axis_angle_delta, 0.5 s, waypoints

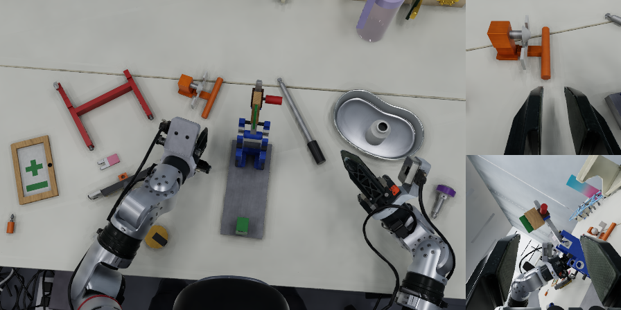R 304 -170 150, 64 69 32, 50 -7 -86, 55. L 381 81 42, 83 -27 -48, -31 -95 0, 20. Camera 68 2 925, 29 1 -96, 5 -100 0

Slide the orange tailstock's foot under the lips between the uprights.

right position: 0.0 0.0 0.0; gripper: 5.6
left position: 2.1 -0.1 -1.3; rotation: -0.18 -0.90 -0.40 1.2; gripper: 1.9
